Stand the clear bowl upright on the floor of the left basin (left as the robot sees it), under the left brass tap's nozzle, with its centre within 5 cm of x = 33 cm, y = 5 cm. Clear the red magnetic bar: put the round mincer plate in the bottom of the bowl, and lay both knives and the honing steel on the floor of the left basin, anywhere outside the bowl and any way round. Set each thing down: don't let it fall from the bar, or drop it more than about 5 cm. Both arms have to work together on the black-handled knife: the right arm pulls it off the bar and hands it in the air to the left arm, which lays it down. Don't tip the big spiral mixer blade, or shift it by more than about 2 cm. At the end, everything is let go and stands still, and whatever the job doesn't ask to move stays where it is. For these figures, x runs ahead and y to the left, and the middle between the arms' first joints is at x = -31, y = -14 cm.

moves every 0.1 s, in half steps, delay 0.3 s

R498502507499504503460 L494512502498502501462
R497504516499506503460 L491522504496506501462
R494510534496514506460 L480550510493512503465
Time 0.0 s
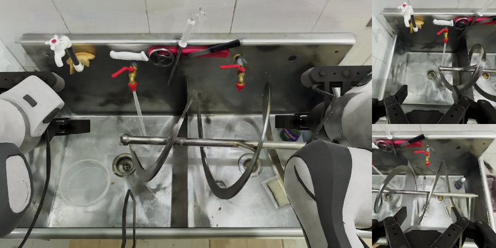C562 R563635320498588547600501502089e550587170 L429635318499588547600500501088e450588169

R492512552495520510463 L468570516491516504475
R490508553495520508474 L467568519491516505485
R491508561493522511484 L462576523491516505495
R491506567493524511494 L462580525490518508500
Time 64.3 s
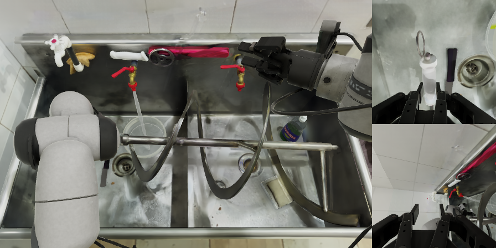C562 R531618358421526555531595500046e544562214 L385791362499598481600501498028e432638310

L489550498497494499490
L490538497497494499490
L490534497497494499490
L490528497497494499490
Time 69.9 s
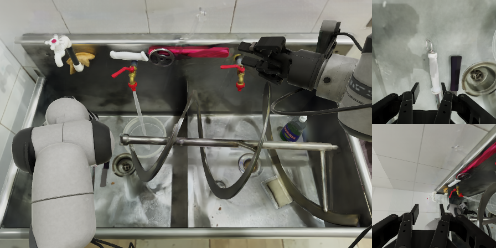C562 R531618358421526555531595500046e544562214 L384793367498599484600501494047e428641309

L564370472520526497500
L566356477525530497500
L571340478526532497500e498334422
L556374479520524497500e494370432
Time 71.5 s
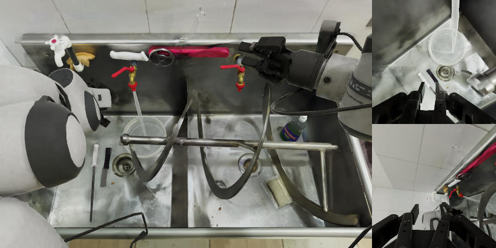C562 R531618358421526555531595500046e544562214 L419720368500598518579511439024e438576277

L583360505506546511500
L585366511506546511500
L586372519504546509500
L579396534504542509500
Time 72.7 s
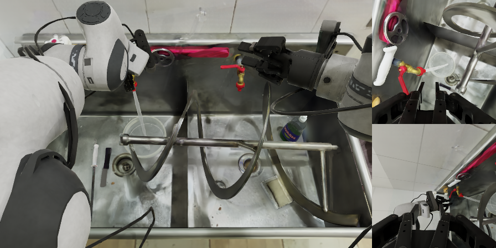C562 R531618358421526555531595500046e544562214 L453677381500597523532521408024e447565257

L554486593500524506500
L543488576500520504500
L545490581500520506500
L547490585500522506500
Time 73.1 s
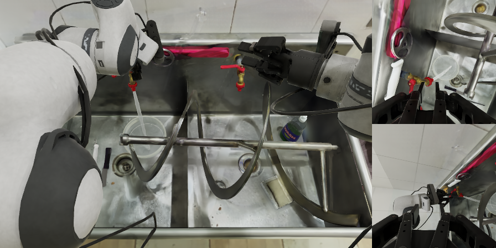C562 R531618358421526555531595500046e544562214 L460676392500597522522522405024e449569266

L551488592500524506500
L554494597500522506500
L547498596500520504500
L540504590500518504500
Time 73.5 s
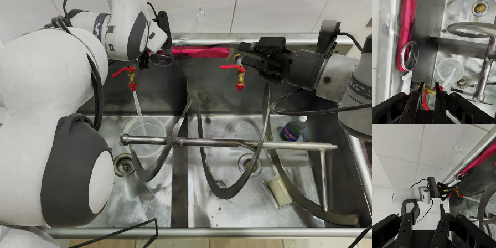C562 R531618358421526555531595500046e544562214 L466674400500597522515522404024e450572272

L530504574500514504500
L524506564500510504500
L518506555501508502500
L516504549501508502500
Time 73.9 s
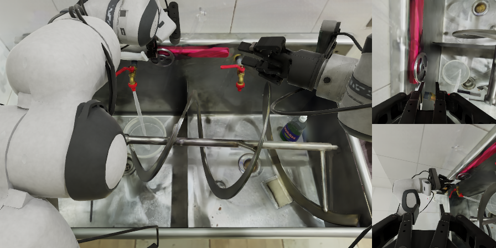C562 R531618358421526555531595500046e544562214 L472674410500598522506522403024e452578281

L514504544501508502500
L515502539501508502500
L514500533501506502500
L514500533501506502500
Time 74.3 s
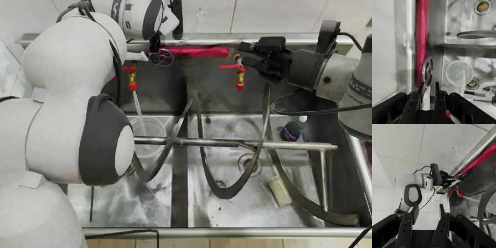C562 R531618358421526555531595500046e544562214 L473675416500598522504522403024e453583286

L514500531501506502500
L511502530501506502500
L512500526501506502500
L510500520
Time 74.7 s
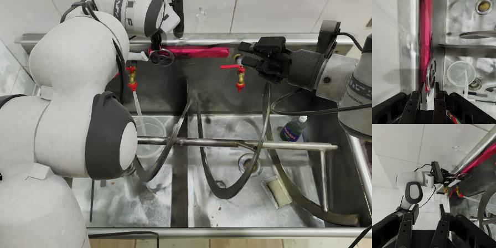C562 R531618358421526555531595500046e544562214 L474676419500598522503522402024e453586289

L508498516
L507496514
L507496512
L509496512
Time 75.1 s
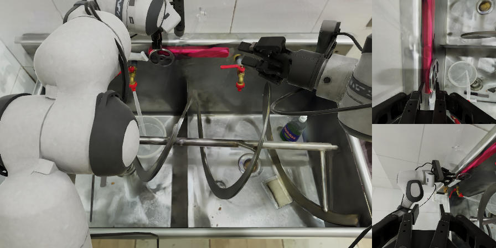C562 R531618358421526555531595500046e544562214 L475677421501598522502522402024e453587290

L508496510
L505498507
L501500504
hold
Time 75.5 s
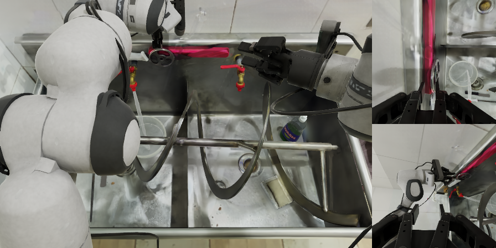C562 R531618358421526555531595500046e544562214 L475676422500598522501522402024e454588291

hold
hold
hold
hold
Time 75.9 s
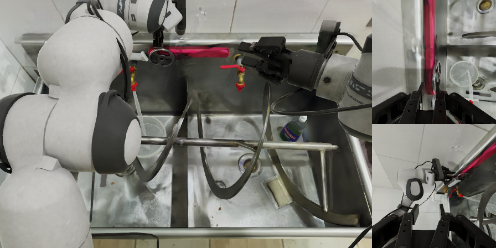C562 R531618358421526555531595500046e544562214 L476676423500598522500522402024e454589292

L499502498
L497506499
L497516499
L496526501
L496532501
L497534503
L495528504
L496524506
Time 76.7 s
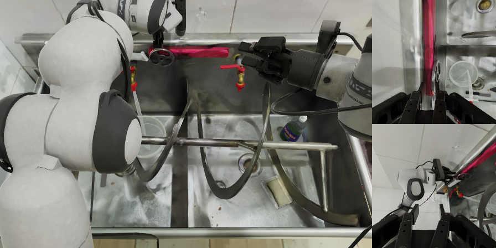C562 R531618358421526555531595500046e544562214 L476679423500598521500521402024e454590292

L496520508
L496518508
L498516507506500500500
L498518505506500500500
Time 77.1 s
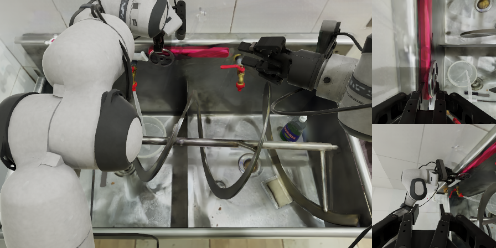C562 R531618358421526555531595500046e544562214 L476682422500598520500520402024e454591293

L498514505
L497512503
L497508503
L497506503
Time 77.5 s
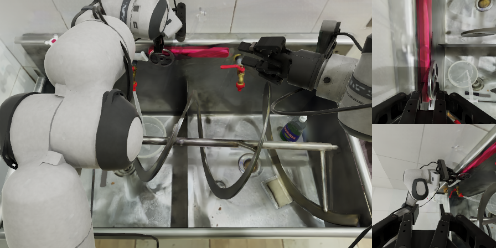C562 R531618358421526555531595500046e544562214 L476684422500598520499520402024e454592294

L497506503
L497506503
L496504501504498499475
L496502500502498499475
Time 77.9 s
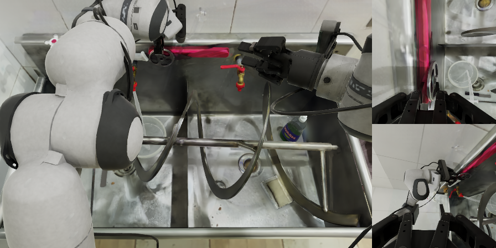C562 R531618358421526555531595500046e544562214 L476685423500598520499520402024e454592294

L496500495500498500479
L496502495500498500488
L497502499500498500488
L496502500500498500489
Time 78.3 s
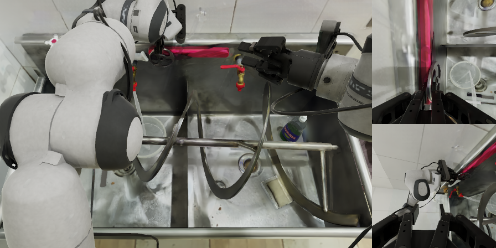C562 R531618358421526555531595500046e544562214 L476685423500598522499522402011e454592294

L496502500
L496502500
L496502500
L496502500
L497502497
L497500493
L497494482
L498488471
L497470456
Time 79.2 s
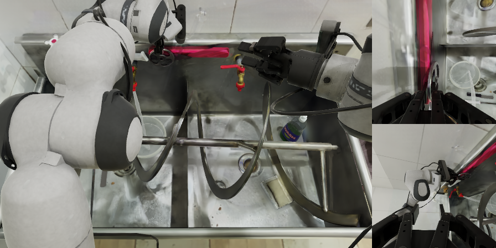C562 R531618358421526555531595500046e544562214 L476685423500598522499522402011e454591293

L494452445
L489430431502496499491
L484406416501492497492
L475402405503486497492
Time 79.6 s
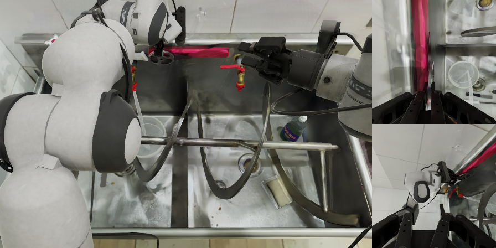C562 R531618358421526555531595500046e544562214 L476685420500598522499522402008e453589291

L469414394502480495492
L471436400502478493492
L469456400503474490492
L467466401504470488492
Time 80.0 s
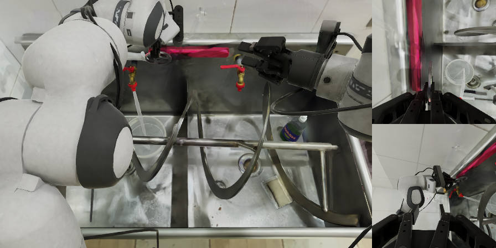C562 R531618358421526555531595500046e544562214 L473677412499597523501523403008e452580283

L464470398506468487492
L476472419504474488492
L475470417504474488492
L475468415506472487492
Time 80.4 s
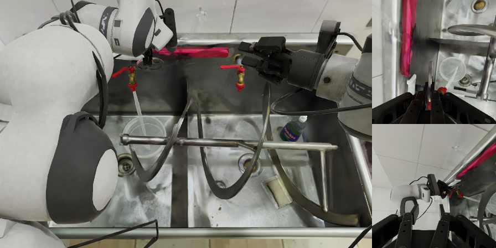C562 R531618358421526555531595500046e544562214 L467673400498597523512523403008e450572271

L468468409508468486492
L477470427506474487492
L470480430505474485492
L464490432506472481492
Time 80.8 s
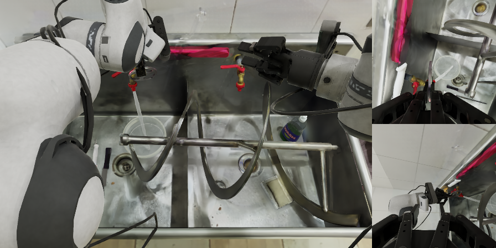C562 R531618358421526555531595500046e544562214 L461672389498597524523524406008e449567261

L461496436506472481492
L453512443505472479492
L450522452506472476492
L449532459505474474492
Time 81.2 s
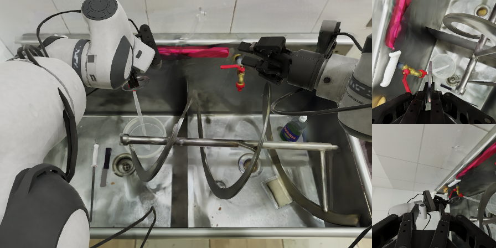C562 R531618358421526555531595500046e544562214 L455672379500597525535524409008e448563252

L445540467505478473492
L445542472505480473492
L445544478505480474492
L460528491506486481492
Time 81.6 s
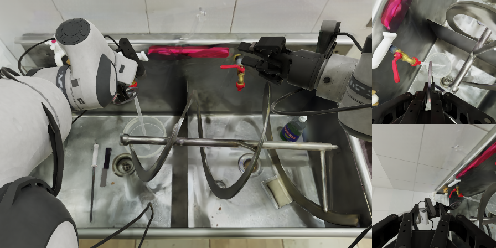C562 R531618358421526555531595500046e544562214 L446679371506596526550520416008e446562248

L463534497506486481492
L460538500507484478492
L452548499506482476492
L458536503506486481492
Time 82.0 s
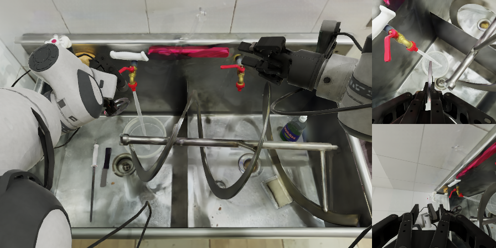C562 R531618358421526555531595500046e544562214 L437688365514595528559514421008e444562249

L456540503504486482492
L455540506505486479492
L450546504506484476492
L461534510506488481492
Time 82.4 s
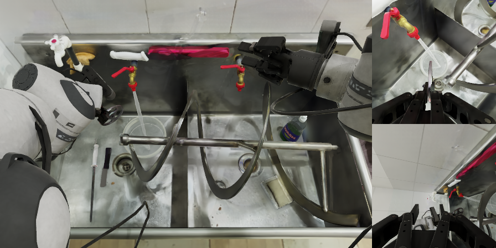C562 R531618358421526555531595500046e544562214 L430696361520593530567509426008e443564253

L467542514502486478492
L474548522501484474492
L478552527500484472492
L486566537496484472492
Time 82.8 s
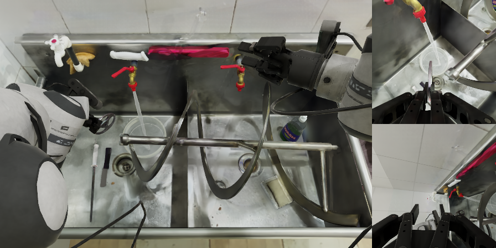C562 R531618358421526555531595500046e544562214 L422705357524592532573504432008e440566259

L497574548491482471492
L508576557491482471492
L518578566487482471492
L526580569485480471492
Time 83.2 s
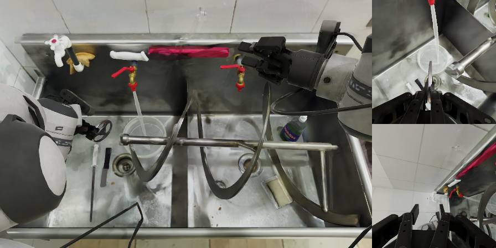C562 R531618358421526555531595500046e544562214 L417715355530591530579495439008e437570267

L532582574482480470492
L528560569487482477492
L530560568486482475492
L533562566485482476492
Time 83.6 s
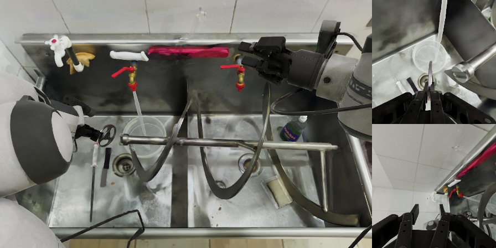C562 R531618358421526555531595500046e544562214 L418728357536590525582482446008e433577278

L538570567481482473492
L531556561485486478492
L531562561483486478492
L533566560483484477492
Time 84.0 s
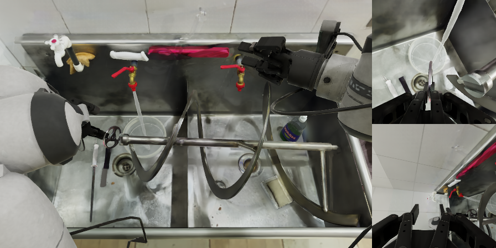C562 R531618358421526555531595500046e544562214 L420739361541589520584471455008e431587288

L536574563479482474492
L532558556483486478492
L536560561483488478492
L539560564483488478492
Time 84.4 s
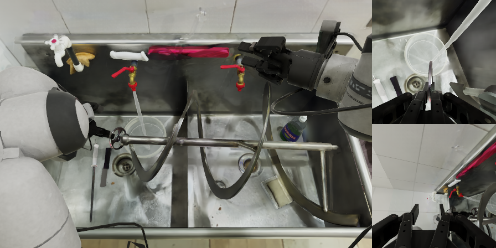C562 R531618358421526555531595500046e544562214 L423751365547587515585460465008e430598296

L546566570480486475492
L538548563484488480492
L544552565484488480492
L549552569484488480492
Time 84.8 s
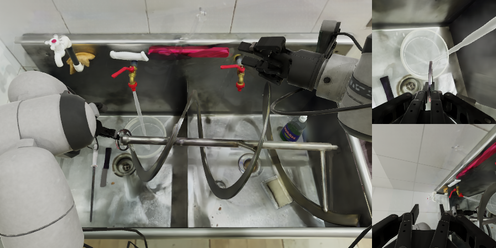C562 R531618358421526555531595500046e544562214 L427761369552585510584452475008e428609302

L558556574482488479492
L548542565487492482492
L551546567485492482492
L553550568485490482492
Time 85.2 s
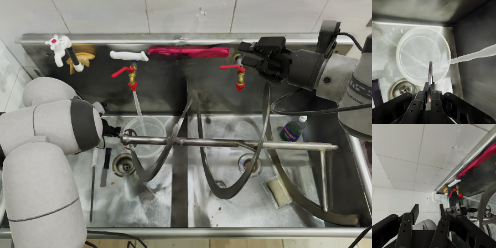C562 R531618358421526555531595500046e544562214 L430769374555583507583446483008e428619306

L556554571482490481492
L548540561487492483492
L546540553488494485492
L542534548491496486492
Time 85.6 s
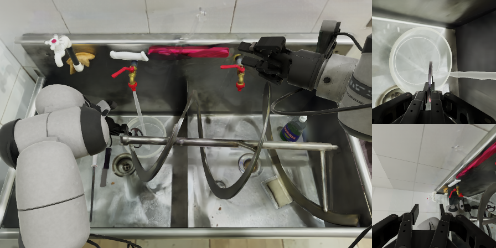C562 R531618358421526555531595500046e544562214 L435778380559580504580441491008e428631309

L541528547491496486492
L538524544493498488492
L533512537496498489492
L531508531496500489492
